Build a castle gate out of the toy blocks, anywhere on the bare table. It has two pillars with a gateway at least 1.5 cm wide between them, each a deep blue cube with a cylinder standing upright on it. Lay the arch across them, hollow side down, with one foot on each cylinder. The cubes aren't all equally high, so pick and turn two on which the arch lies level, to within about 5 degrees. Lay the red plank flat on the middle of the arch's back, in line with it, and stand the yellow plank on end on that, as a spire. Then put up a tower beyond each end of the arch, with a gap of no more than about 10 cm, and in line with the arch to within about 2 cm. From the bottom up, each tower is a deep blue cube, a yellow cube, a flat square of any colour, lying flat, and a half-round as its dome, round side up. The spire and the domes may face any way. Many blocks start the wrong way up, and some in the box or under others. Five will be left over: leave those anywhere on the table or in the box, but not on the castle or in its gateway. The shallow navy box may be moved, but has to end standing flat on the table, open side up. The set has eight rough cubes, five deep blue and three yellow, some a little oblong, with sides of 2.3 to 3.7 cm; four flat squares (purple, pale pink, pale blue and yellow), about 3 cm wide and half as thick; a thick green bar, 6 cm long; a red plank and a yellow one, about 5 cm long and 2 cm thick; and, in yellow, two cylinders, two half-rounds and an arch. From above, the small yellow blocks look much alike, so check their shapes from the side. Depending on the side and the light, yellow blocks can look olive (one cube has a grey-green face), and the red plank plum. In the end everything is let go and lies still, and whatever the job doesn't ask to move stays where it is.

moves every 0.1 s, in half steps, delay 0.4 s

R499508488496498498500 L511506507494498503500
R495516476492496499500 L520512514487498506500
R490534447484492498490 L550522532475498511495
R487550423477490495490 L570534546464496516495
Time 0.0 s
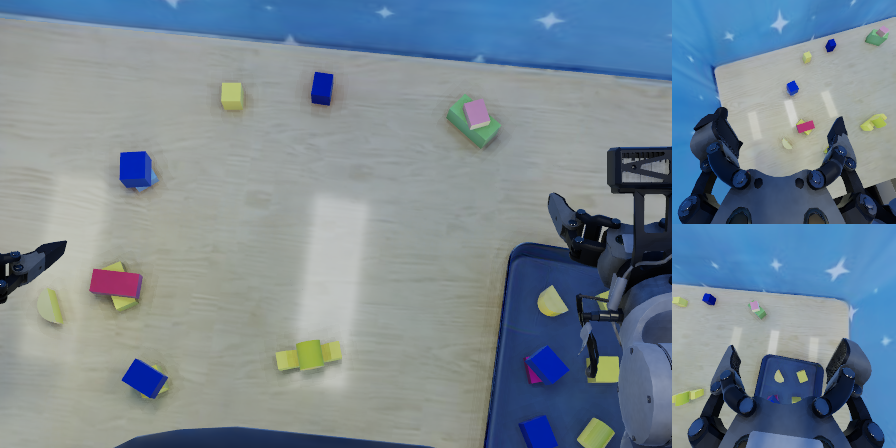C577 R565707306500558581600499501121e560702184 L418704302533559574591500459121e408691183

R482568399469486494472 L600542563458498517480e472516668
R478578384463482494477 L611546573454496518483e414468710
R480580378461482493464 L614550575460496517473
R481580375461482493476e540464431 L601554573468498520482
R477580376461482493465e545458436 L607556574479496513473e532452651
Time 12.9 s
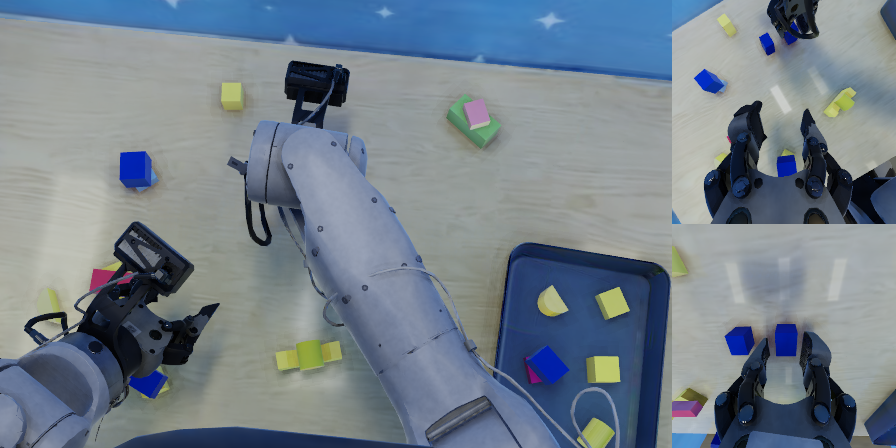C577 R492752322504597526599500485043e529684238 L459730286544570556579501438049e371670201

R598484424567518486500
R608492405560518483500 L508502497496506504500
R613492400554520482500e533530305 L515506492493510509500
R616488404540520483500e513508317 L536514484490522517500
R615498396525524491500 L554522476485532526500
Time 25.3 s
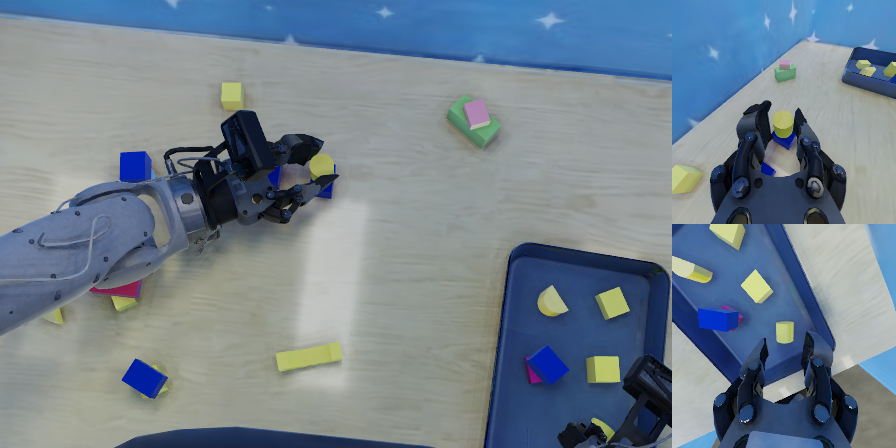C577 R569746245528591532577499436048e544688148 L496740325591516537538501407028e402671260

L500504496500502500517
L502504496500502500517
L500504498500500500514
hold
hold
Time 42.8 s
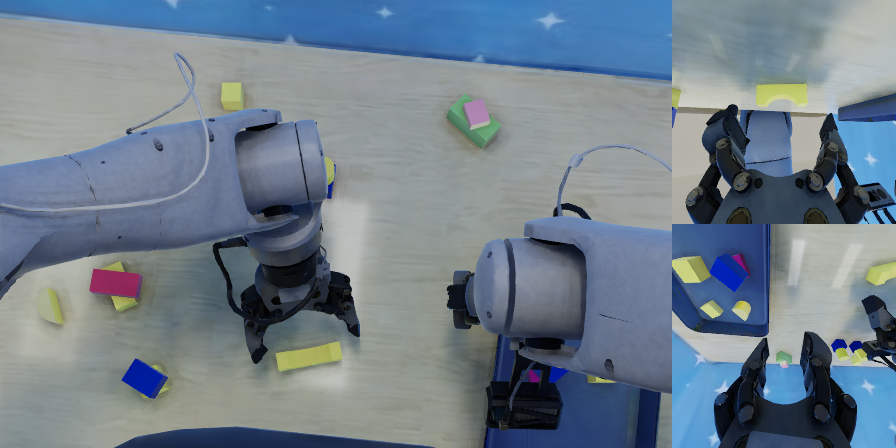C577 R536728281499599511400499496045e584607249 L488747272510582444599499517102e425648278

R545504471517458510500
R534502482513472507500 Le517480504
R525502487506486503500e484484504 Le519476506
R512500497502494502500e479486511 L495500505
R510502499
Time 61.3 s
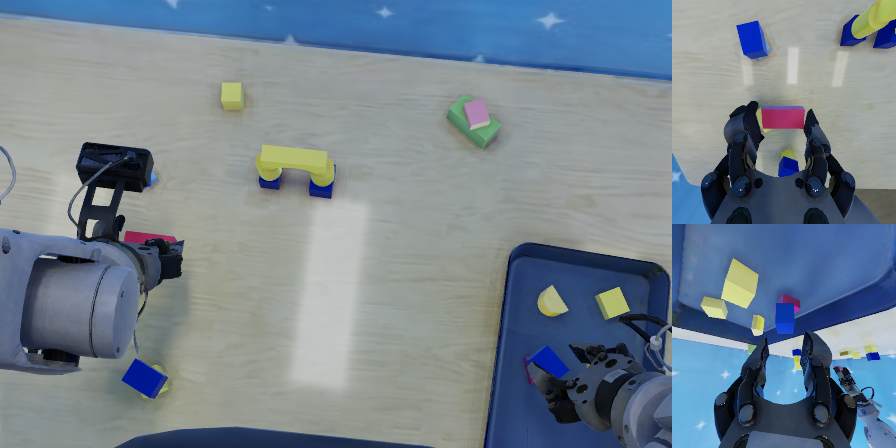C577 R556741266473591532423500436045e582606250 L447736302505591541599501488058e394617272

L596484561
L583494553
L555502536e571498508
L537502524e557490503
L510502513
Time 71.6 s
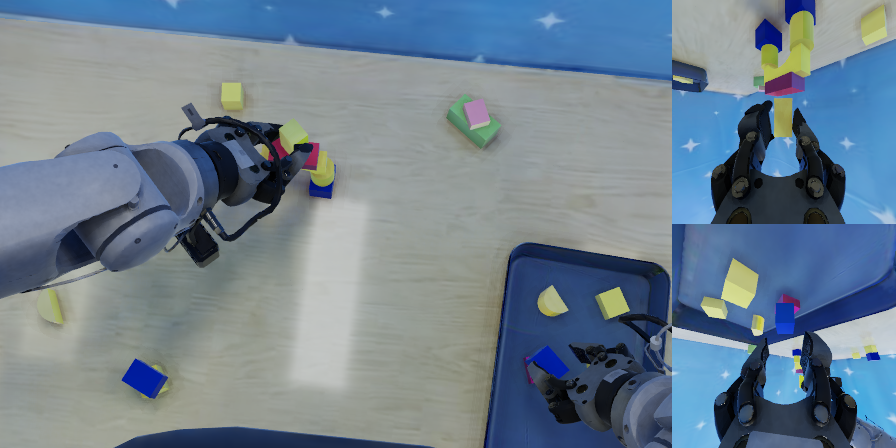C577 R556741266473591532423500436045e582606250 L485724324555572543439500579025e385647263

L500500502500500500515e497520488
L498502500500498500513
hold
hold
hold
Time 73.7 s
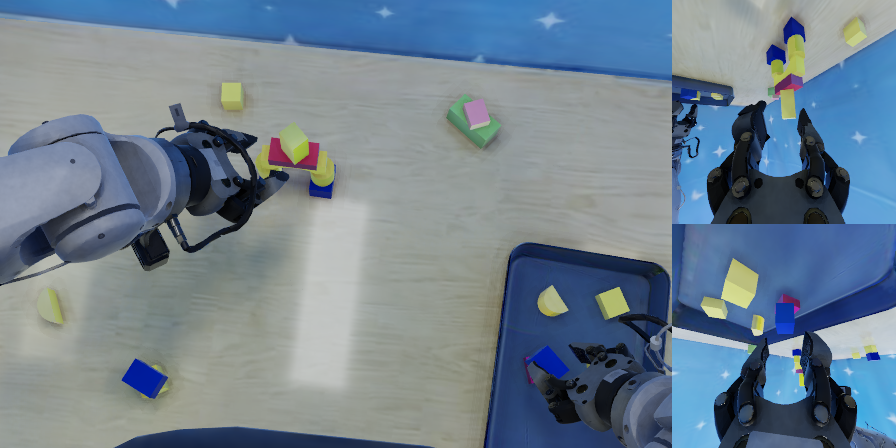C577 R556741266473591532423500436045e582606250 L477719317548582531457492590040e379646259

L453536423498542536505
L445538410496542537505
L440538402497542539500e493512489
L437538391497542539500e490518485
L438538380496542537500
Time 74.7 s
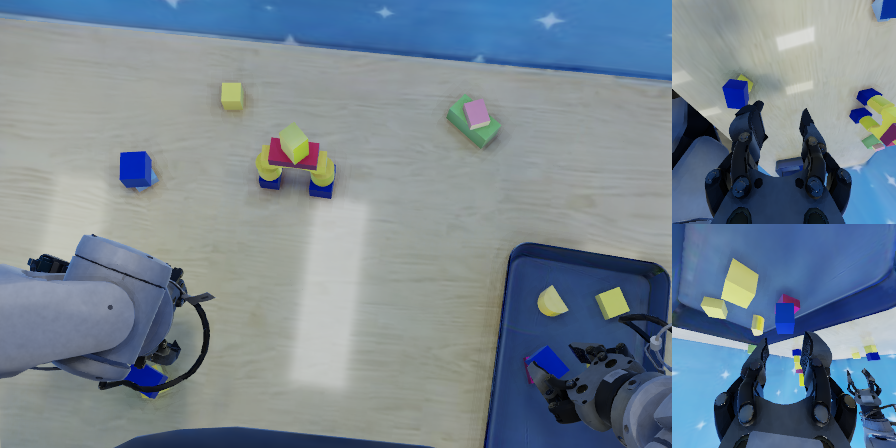C577 R556741266473591532423500436045e582606250 L449736277496599510539492592046e378645258

L499504490
hold
hold
hold
L498516498
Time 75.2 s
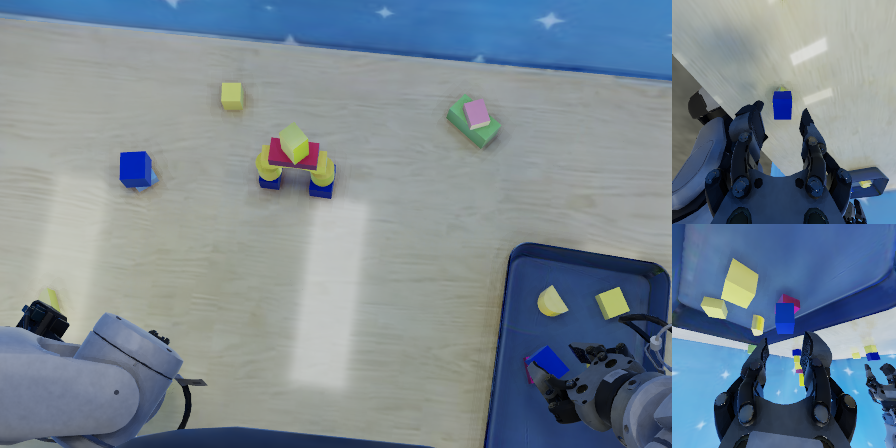C577 R556741266473591532423500436045e582606250 L442740264484598510552500585046e378648257

L498528500
L496534498
L498532500
L498526498e512500513
L498520500e512496513
L498512504502502502490
L498508504502500500490
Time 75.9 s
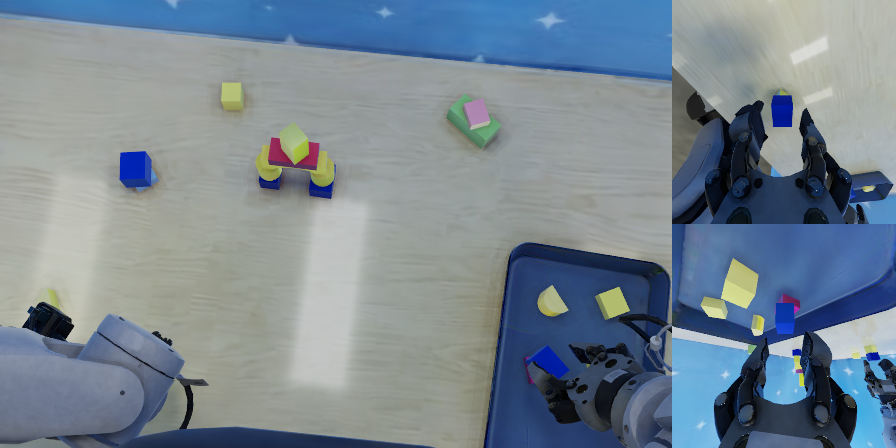C577 R556741266473591532423500436045e582606250 L442745264485598509552500585046e379649257

L500504500500500500468
L498502500500500500474
L507484507500504500482
L518468514500508500482e513476523
L545436539502520500482e529460539
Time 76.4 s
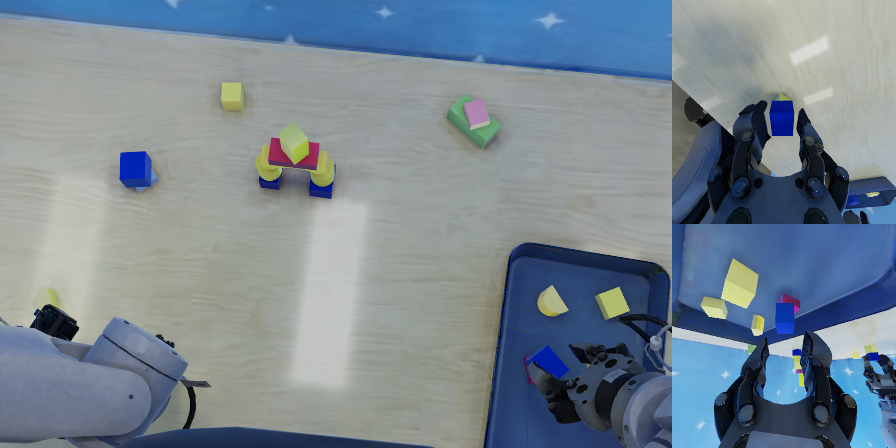C577 R556741266473591532423500436045e582606250 L442749264485598510552500585034e381649259

L563412557502530500490
L586414577504536498490
L599428585504542498490
L601450591504542500490e587450558
L601466591504542500490e593452551
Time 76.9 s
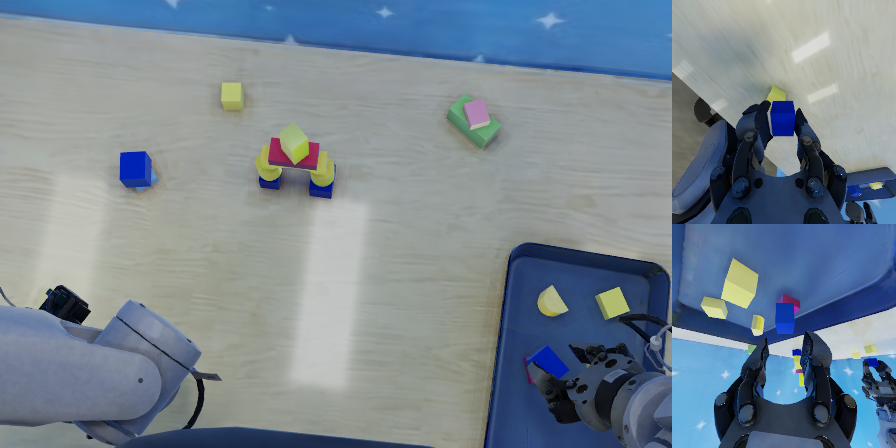C577 R556741266473591532423500436045e582606250 L447740268485598509561502579030e385645264

L595484591504544502490
L597498587502542500490
L600506583502540498490
L594502596504544504490e639416518
L592514600504546504490e633460504
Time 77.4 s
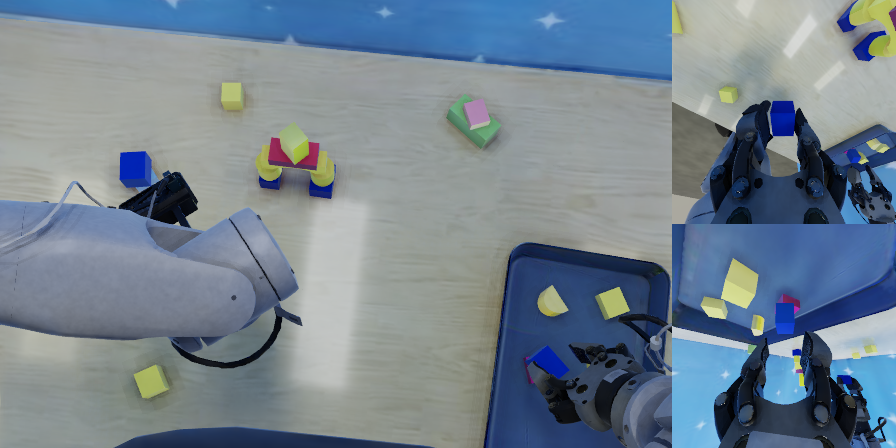C577 R556741266473591532423500436045e582606250 L471727288490598515586501550030e404634276

L596528599506548503490e634492494
L591550590504544504490e635522482
L586562580502540504490
L557576558502528504490
L537582540504518502490
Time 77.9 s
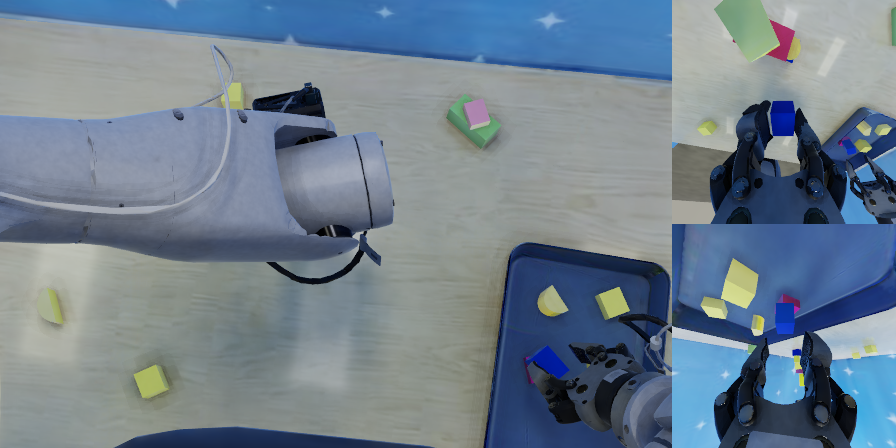C577 R556741266473591532423500436045e582606250 L496730307498599516599499515030e432624281

L514568518500508502490
L503548506
L500524504
L500510500
Le492504503
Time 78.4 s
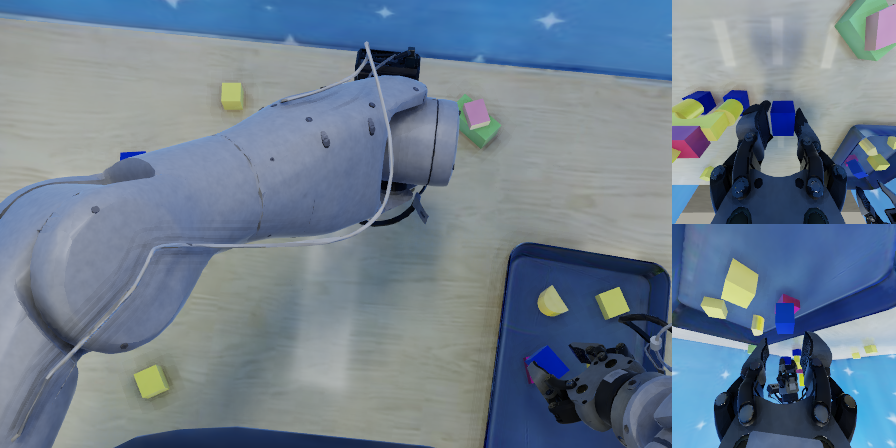C577 R556741266473591532423500436045e582606250 L512747322502598518599500488030e457636275

Le492504503
hold
hold
hold
hold
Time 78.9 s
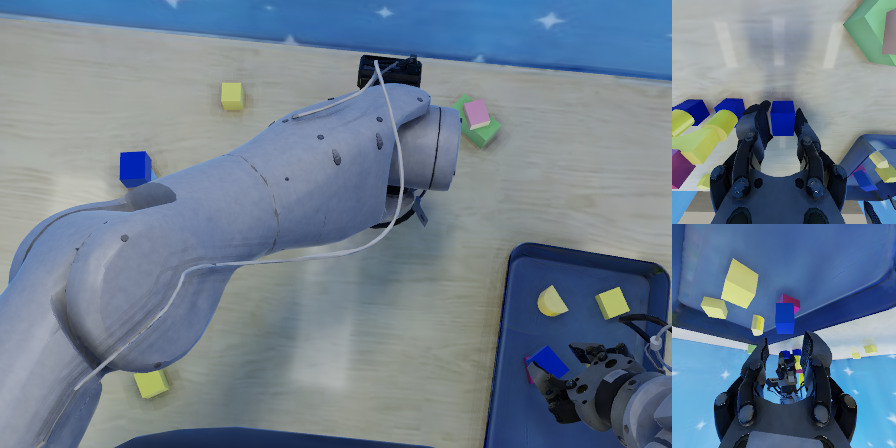C577 R556741266473591532423500436045e582606250 L512751323502598518599501487030e459643272

hold
hold
hold
L500508500
L500518498
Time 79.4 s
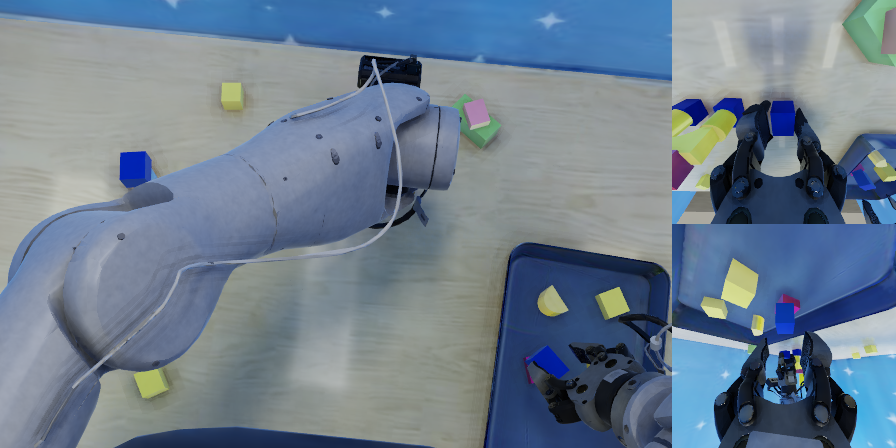C577 R556741266473591532423500436045e582606250 L513751323502598518599500487030e459643273

L502522496
L500520496
L500514500
L500510500
L502506498
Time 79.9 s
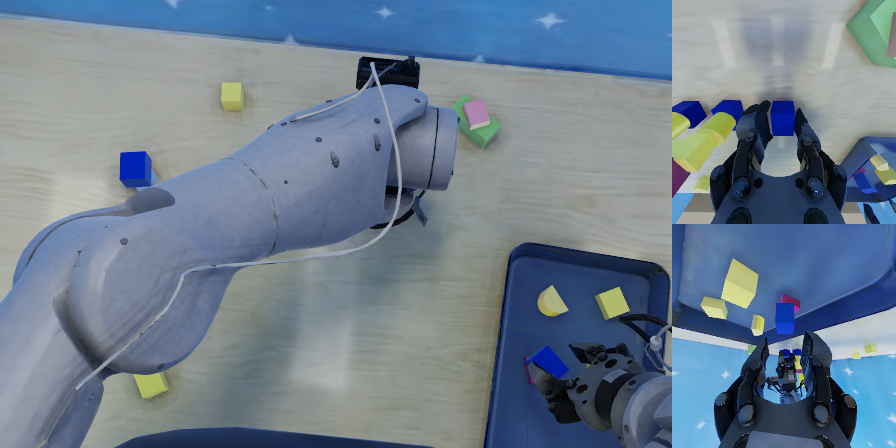C577 R556741266473591532423500436045e582606250 L512753323502598518599500488030e459645272

L502504498
L502502500502500500515e490508503
L502502500502500500515e490508503
L504502496498500498513
L504500496
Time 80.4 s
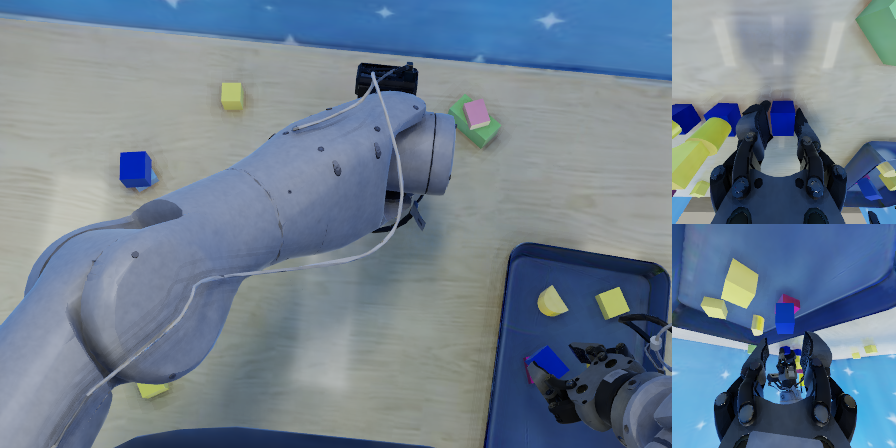C577 R556741266473591532423500436045e582606250 L512756323502598517599500488030e460648271

L500498502
hold
hold
hold
hold
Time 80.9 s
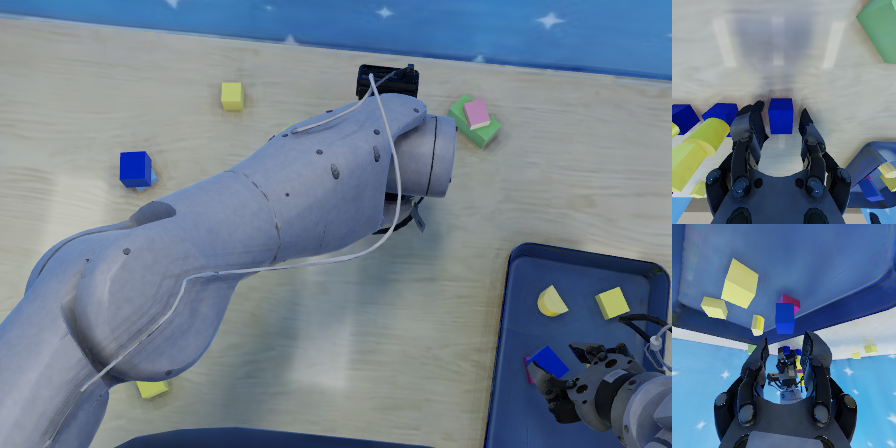C577 R556741266473591532423500436045e582606250 L512756322502598518599500488044e460649271

hold
hold
L500478498
L500456498
L500402502
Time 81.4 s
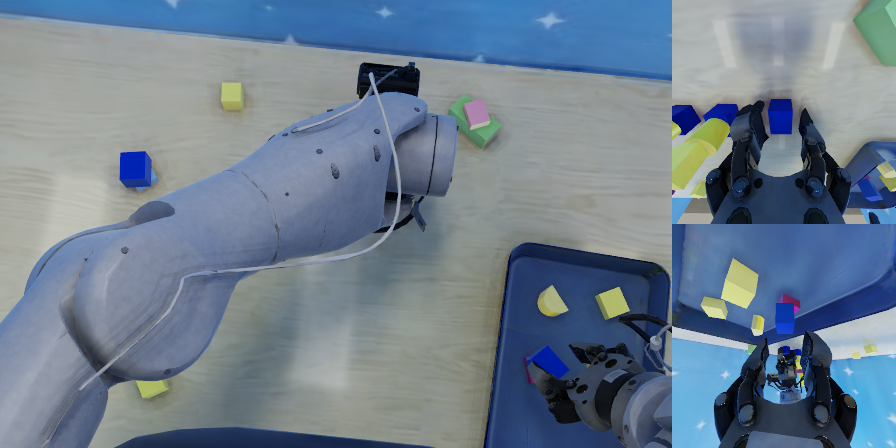C577 R556741266473591532423500436045e582606250 L512756323502598518599500488044e459647271

L498364502
L485348508506500497500
L470354506506498497500e422396523
L444370505506498497500e409406515
L432380506508498497500
L416414506508496499500
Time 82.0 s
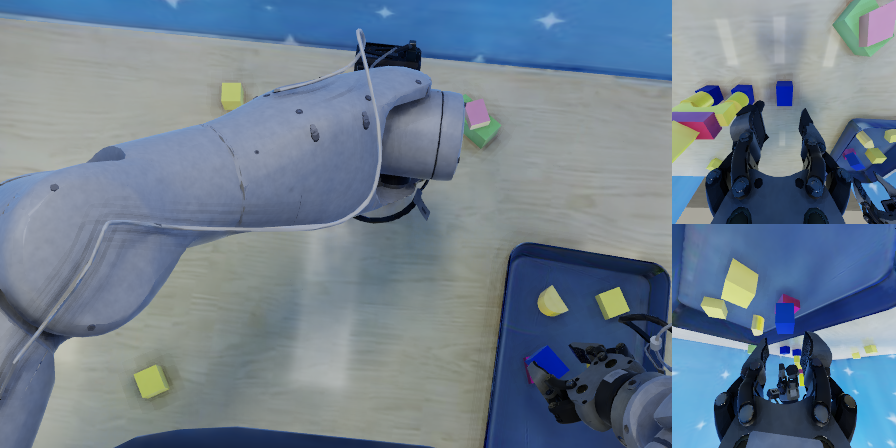C577 R556741266473591532423500436045e582606250 L511736322501598518599501488044e451632277

L416438506510496497500
L412468502508494499500
L412484502508494499500e431460482
L412494502508496499500e439460479
L404492505508494501500
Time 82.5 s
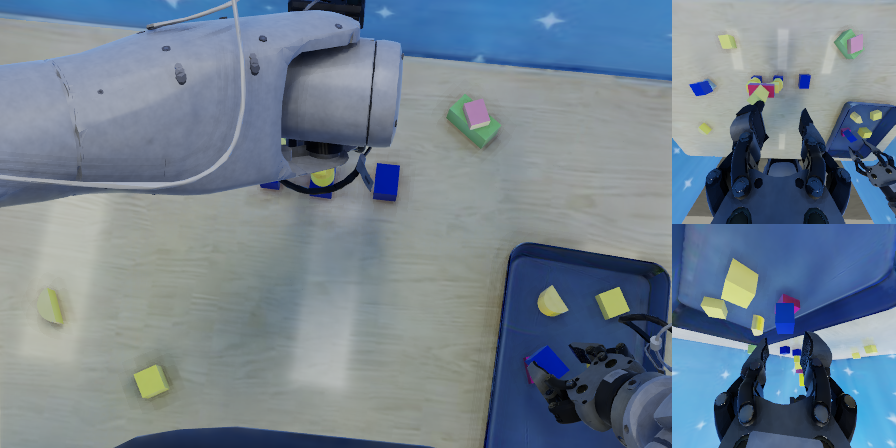C577 R556741266473591532423500436045e582606250 L494709323502597524600501491044e429611279

L406506505508494501505
L410522505508494499505
L409558501506494499500
L407586501508494499500e459528493
L405610495506494501500e468542498
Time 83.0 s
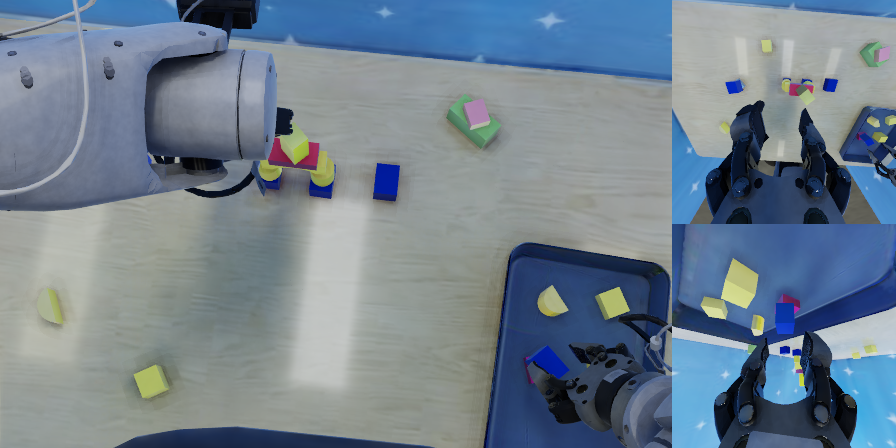C577 R556741266473591532423500436045e582606250 L472705324501595531600500496045e411604275

L403616495504494504500
L415612496504494502500
L423604499504494502500
L445574498
L464550498
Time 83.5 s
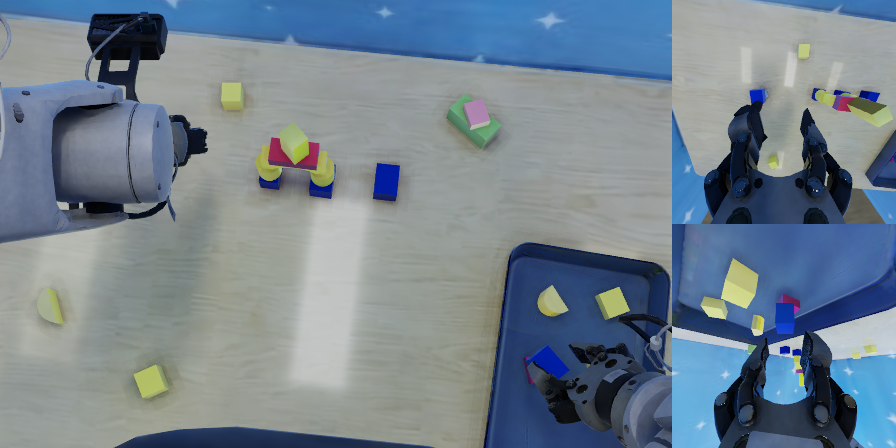C577 R556741266473591532423500436045e582606250 L450723326501592539600499500049e398610273

L484520504e490520497
L492508503e489512495
hold
hold
hold
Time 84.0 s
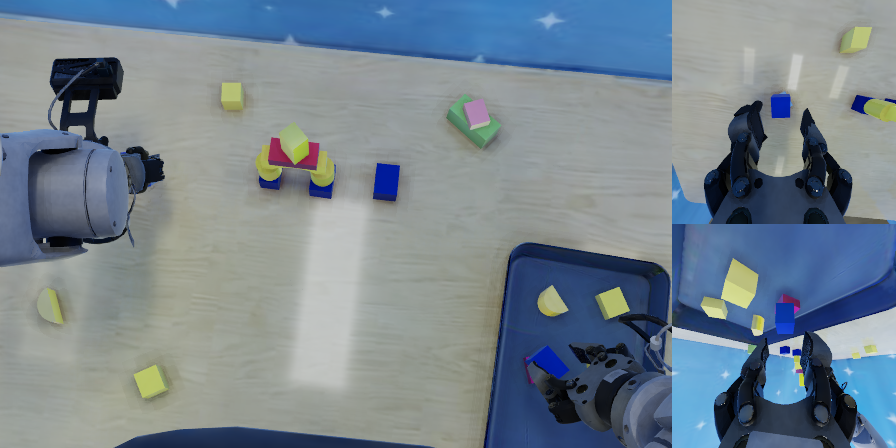C577 R556741266473591532423500436045e582606250 L437742326499591541600500502049e395621273

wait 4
L500514502
L500530504
L500536504
L501534506
L503526506
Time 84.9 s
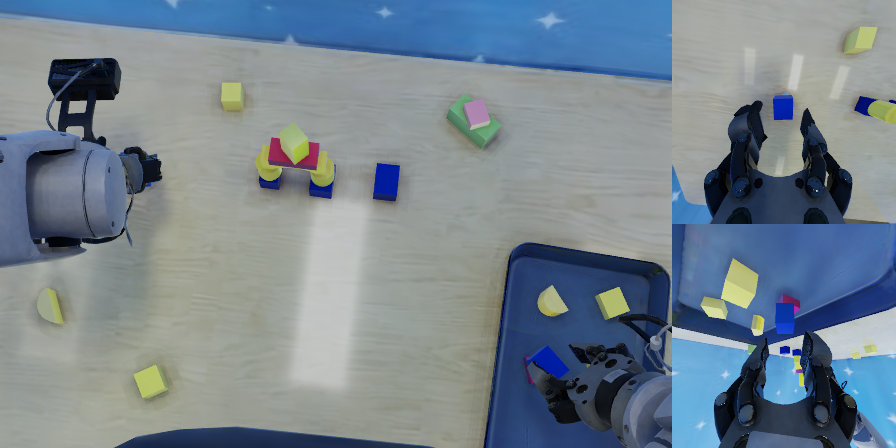C577 R556741266473591532423500436045e582606250 L436742326499591541600500503049e394623273

L502522504
L502514504502500498490e498516498
L502508504502500498490e496512498
L502502502502500500468
L502500502500500500473
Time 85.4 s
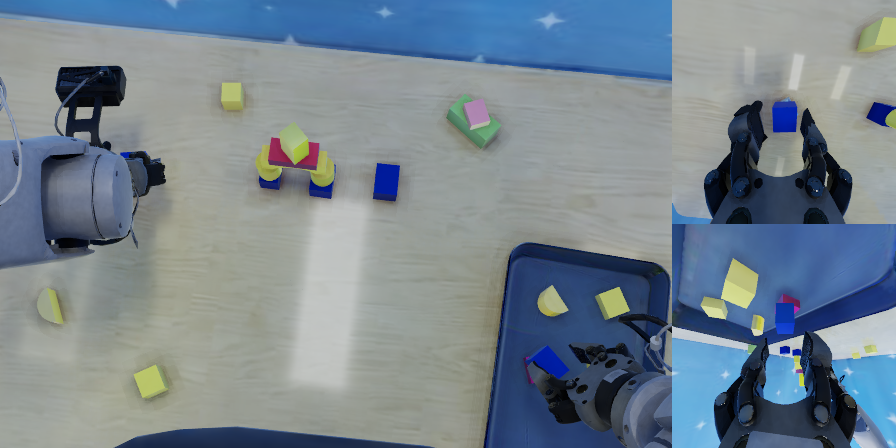C577 R556741266473591532423500436045e582606250 L436750327499591541600500503049e396628274

L520480502500504500482
L539460503502508500482
L580462511502516500482
L608478513502522500490
L594510511502520500490e550526518
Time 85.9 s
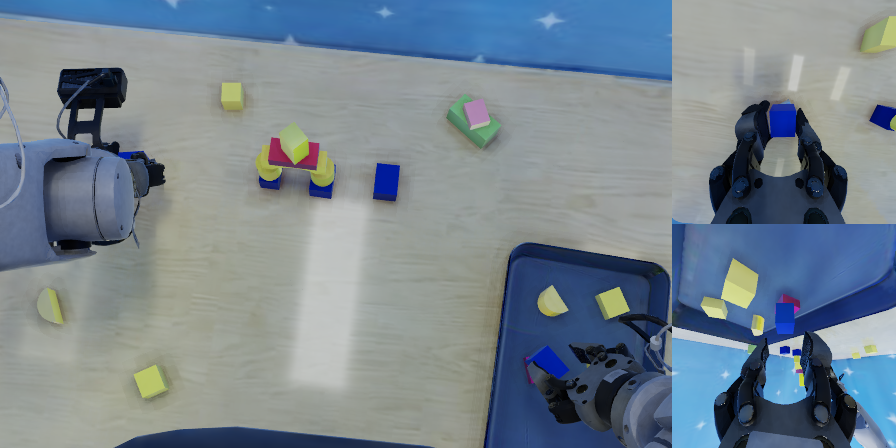C577 R556741266473591532423500436045e582606250 L436751327499591542600500503032e397630274

L561534509502514500490e540542511
L526534499
L512512497
hold
hold
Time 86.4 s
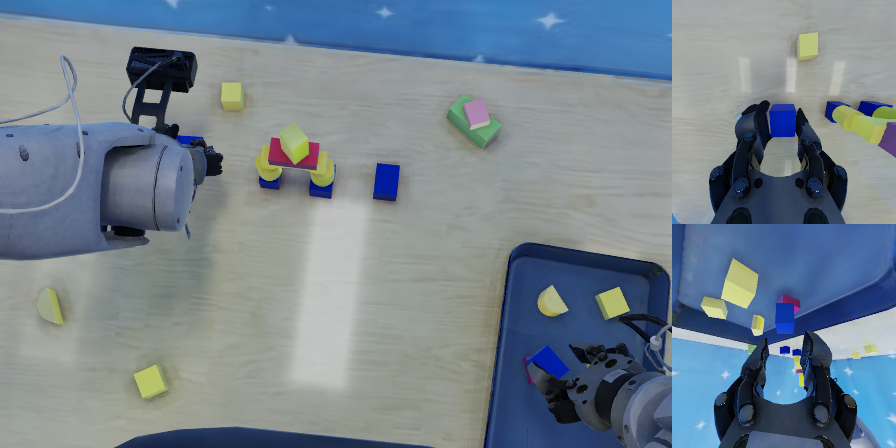C577 R556741266473591532423500436045e582606250 L455747330505590543599500489032e405629278

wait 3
L502508500
L502518500
L500522500
L500522500
L500516500
L500512500
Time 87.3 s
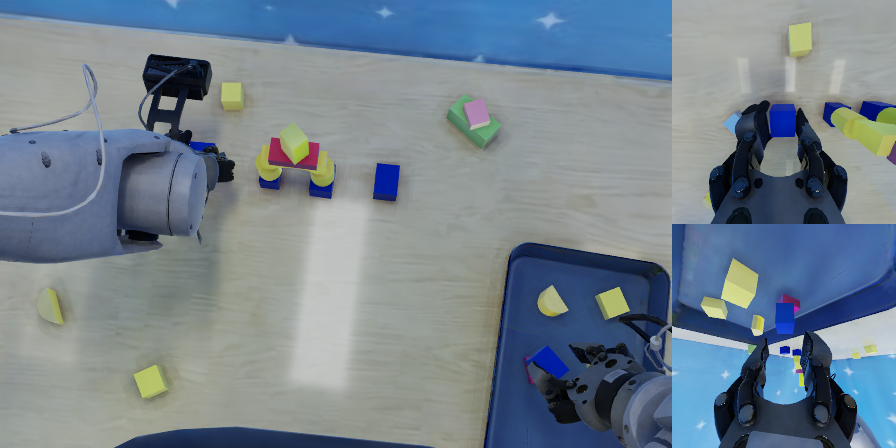C577 R556741266473591532423500436045e582606250 L457751330506590543599500488032e407633278

L500506502
L500504500
L500502500500500502515
L500502500500498502515
L500502500500498500513
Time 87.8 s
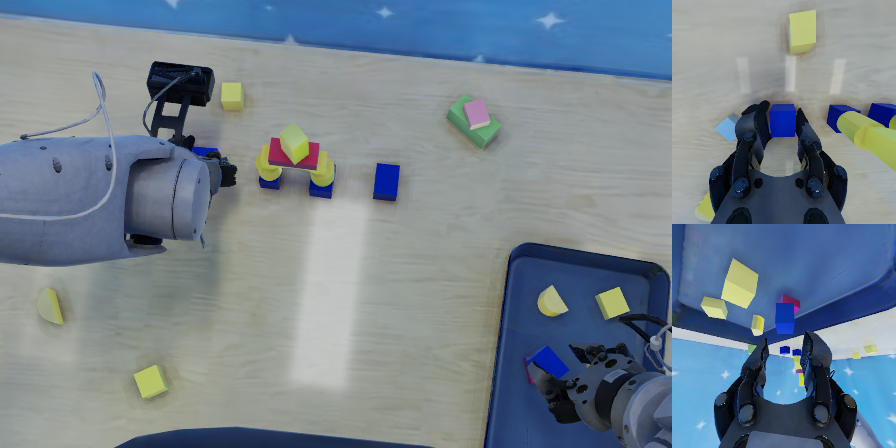C577 R556741266473591532423500436045e582606250 L457755330505590543599500488032e409636278

hold
hold
hold
hold
L498466500
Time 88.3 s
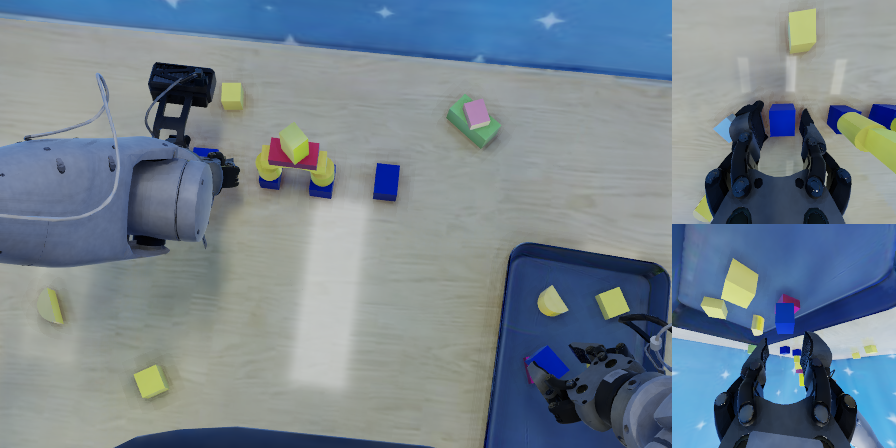C577 R556741266473591532423500436045e582606250 L457755330505590543599500488046e409636279

L500430500
L513408525506498499500
L522408546512494499500
L533450579520490498500
L540494602526488495500e543550509
L531540579518490498500e549572506
L520562550510492499500
